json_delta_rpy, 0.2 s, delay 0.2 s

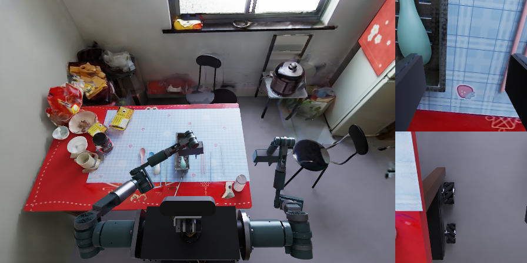R 427 -416 124, 1 2 -100, -1 -100 -2, 80. L 487 28 107, 0 0 -100, 10 -99 0, 50. Camera -90 -40 1320, 54 2 -84, 0 -100 -2

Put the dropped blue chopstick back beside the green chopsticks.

{"left": {"position": {"x": 14.4, "y": 31.6, "z": -10.7}, "rotation": {"roll": 0.0, "pitch": 1.0, "yaw": -0.1}, "grip": 0.62}}
